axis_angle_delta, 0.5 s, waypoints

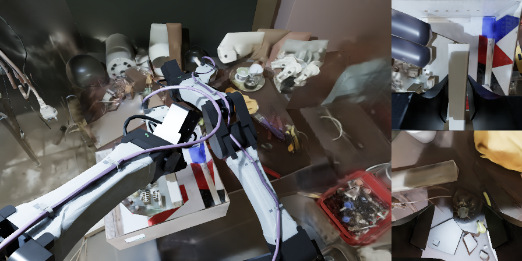R 604 -182 60, 47 -61 -64, -81 -58 -5, 86. L 299 -8 202, 56 0 -83, 3 -100 3, 28. Camera -10 -3 797, 54 -14 -83, -26 -97 0

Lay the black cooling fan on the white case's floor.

right rotation: 0.88 -0.29 0.38 0.1; gripper: 8.6
left position: 0.2 0.2 -0.1; rotation: 0.61 -0.77 0.19 1.4; gripper: 0.0
